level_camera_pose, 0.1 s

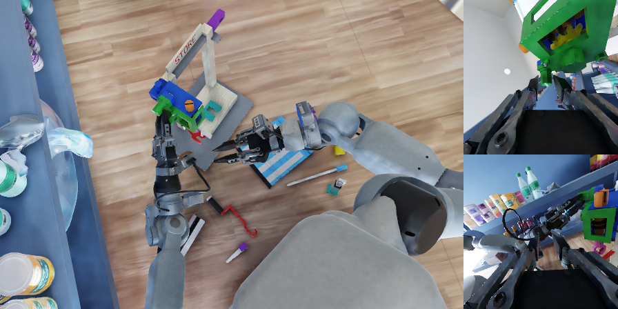R -34 1034 292, -96 17 -22, -16 33 93, 29. L -169 1024 394, -5 -41 91, -49 81 33, 30. Camera 1433, 0 96 27, 100 0 0
R491758323404517478484533593029 L458756349495459591451581533030

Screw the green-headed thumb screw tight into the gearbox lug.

R491758323404517478485533593029 L458756349495459591451580533032
